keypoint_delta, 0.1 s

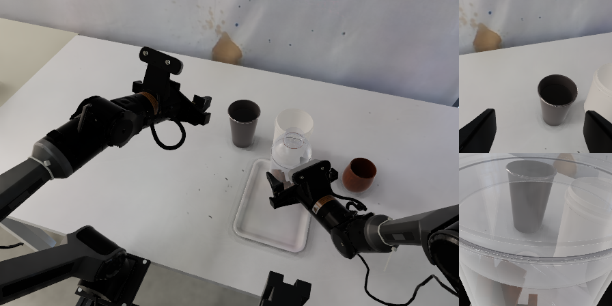R 137 610 412, -40 31 86, 90 -5 44, 84. L -77 437 477, 44 47 76, 86 3 -51, 70. Camera 727, 0 80 60, 100 0 0

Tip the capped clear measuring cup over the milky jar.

R498533500503495500481506493 L500500500504500498496500502
